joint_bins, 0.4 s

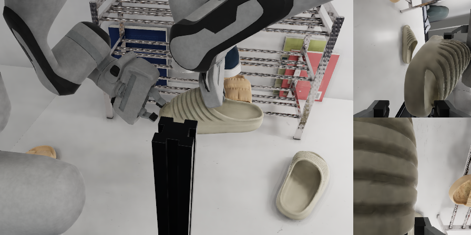R joints 28 6 13 -123 -20 116 7, 415 -4 255, 4 -34 -94, 100 1 4, 7. L joints 1 6 1 -142 -58 99 105, 373 152 220, -32 -85 -41, -14 -38 91, 48. Camera -225 4 704, 76 12 -64, 16 -99 0

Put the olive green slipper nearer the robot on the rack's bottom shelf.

128 128 128 128 128 128 128 0 128 129 128 128 128 128 128 157
